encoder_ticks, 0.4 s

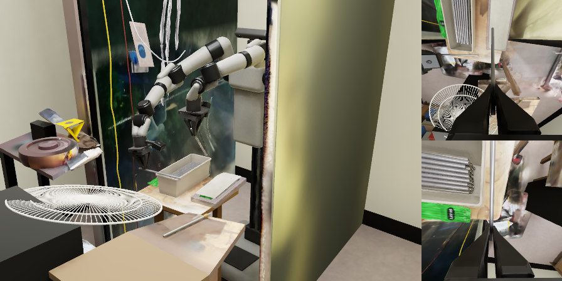R joints -60 21 -61 -56 -9 4 -67, 566 -121 123, 2 18 -98, 96 27 7, 7. L joints -96 17 -93 -38 5 -61 -66, 515 120 314, 0 0 -100, -28 96 0, 7. Camera 1645 1198 853, -71 -62 -34, -66 75 0
1363,2288,1353,1407,1942,2096,1282,7,960,2236,988,1611,2100,1353,1295,7

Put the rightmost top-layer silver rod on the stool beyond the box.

1393,2244,1381,1454,1952,2215,1340,0,960,2236,988,1611,2100,1353,1295,0
